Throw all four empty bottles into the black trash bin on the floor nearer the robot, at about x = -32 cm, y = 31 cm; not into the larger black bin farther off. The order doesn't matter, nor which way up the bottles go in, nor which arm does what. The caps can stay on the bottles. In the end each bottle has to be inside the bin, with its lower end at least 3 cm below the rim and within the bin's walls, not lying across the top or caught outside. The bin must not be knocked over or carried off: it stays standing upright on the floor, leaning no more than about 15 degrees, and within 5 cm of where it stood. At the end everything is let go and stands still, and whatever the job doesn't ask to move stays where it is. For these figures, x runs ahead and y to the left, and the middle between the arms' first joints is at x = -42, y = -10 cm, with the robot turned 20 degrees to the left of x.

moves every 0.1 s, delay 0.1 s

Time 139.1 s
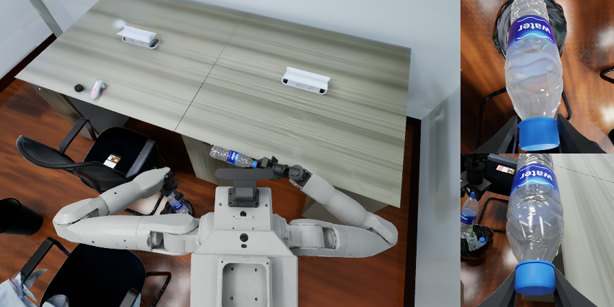C562 R524759380419542541533474591031e654771301 L405834370482598493435483426036e349731303

L489527491501500507490
L496527491502500505490
L497531490505500505490
Re505489502 L497537484505500506490
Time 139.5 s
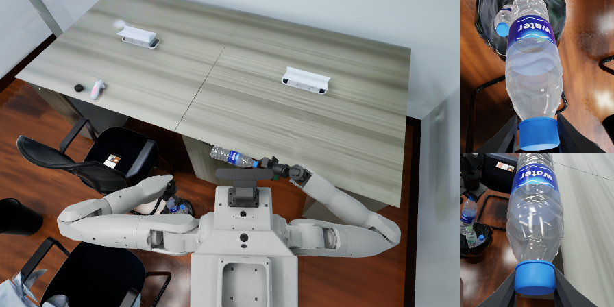C562 R524759381420542542533474590031e655768301 L401845368473596499437482425036e349735304

Re506488502 L499529482501499504490
L502528487502499502490
L501531490505498502490e504519497
L500536487505498503490e505523497
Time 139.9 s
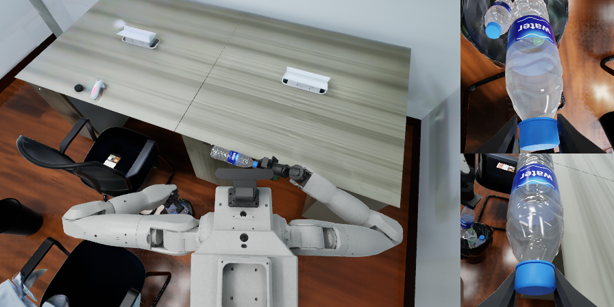C562 R524759381420542542533474591031e656766301 L400856364469595504439483423036e350740305

L501534481502498502490e505520496
L503542479502499502490e506526498
Re504492502 L504547479502498502490
Re504491502 L506546481501498502490
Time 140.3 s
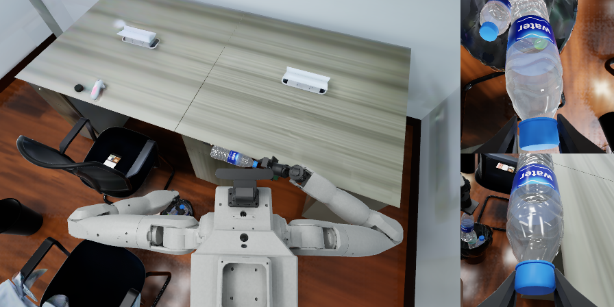C562 R524759380419541542534474591031e656765302 L399868359465594507441484420036e352747304

L506530488
L506528493502500500490
L505532496503500501490
L503534492
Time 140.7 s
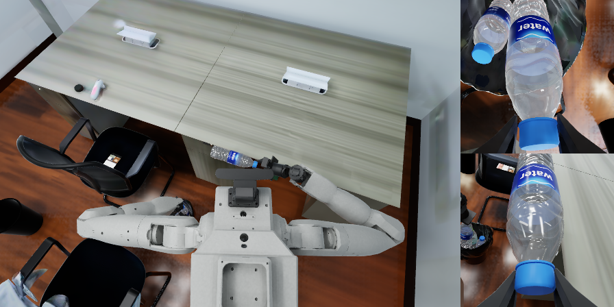C562 R524759381419542542533474591031e657764302 L400880357464593510442487420036e355755305

L506531488500499501490
L505517494
L504514497
Re503493501 L503514498
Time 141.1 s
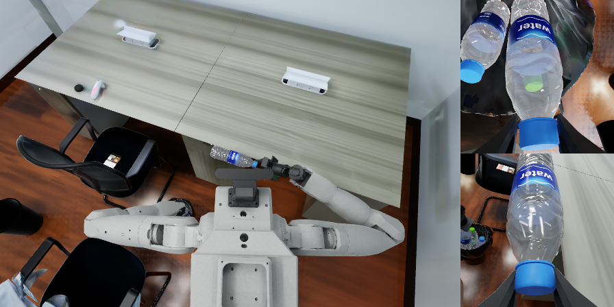C562 R524759381419541542534474591031e657764302 L402888354463593509443486419036e358761306

Re503493501 L502515498
L503513497
L503511496
L503510496
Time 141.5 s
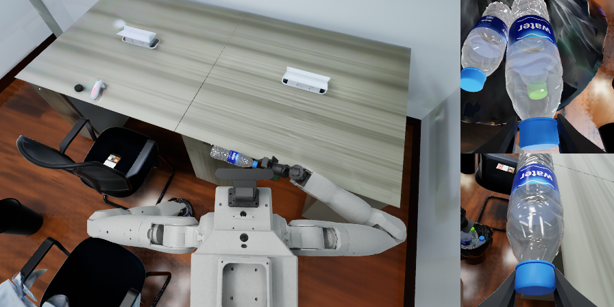C562 R524759381419542542533474590031e658762302 L402892354463592510443486419036e359764306

L503510497
L503510497
L502509497
L502507497
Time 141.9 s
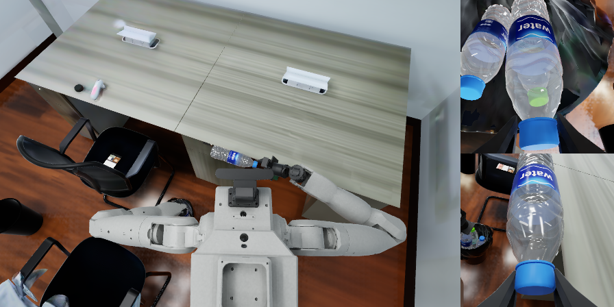C562 R524759381419542542533474591031e658762302 L402895354463592510443486419036e360766306

L501504497
L501502498
L501502498
L501502497
L501502498
L501502498
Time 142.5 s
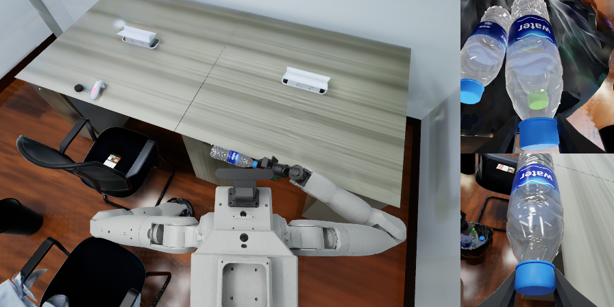C562 R524759381419542542533474591031e658762302 L402896353463592510443486419036e360767306

hold
hold
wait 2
L500500500500500500526
L500500500500500500526
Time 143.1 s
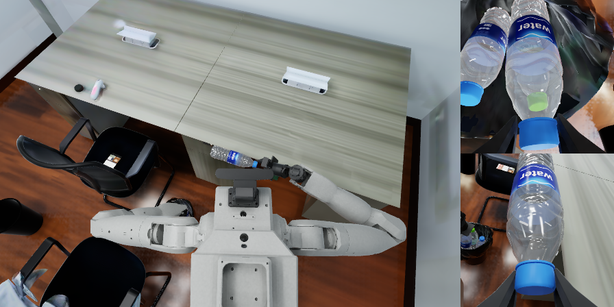C562 R524759381419542542533474591032e658762302 L402896353463592510443486419037e360767306

L500500500500500500523
hold
hold
hold
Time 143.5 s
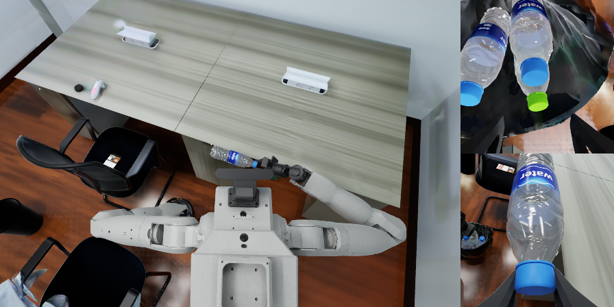C562 R524759381419542542533474591032e658762302 L402896353463592510443486419060e360767306

hold
L501485503500502499530
L503470506499503497530
L506454511498504494516
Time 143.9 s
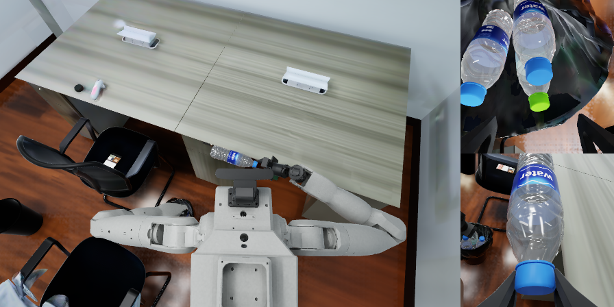C562 R524759381419542542533474591032e658762302 L406893352467594510440487421088e359763306

L499444518499503494500
L500439522499503493500
L503439519498502492500
L507440517497502490500
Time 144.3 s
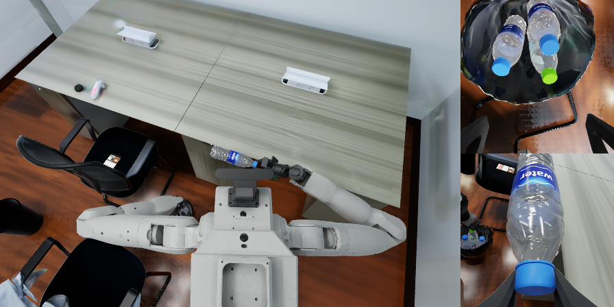C562 R524759381419542542533474591032e658762302 L409871358478597507435491424089e353750305

L508441519497502490500
L508441521496501489500
L510442521496500488500
L512442522496500488500
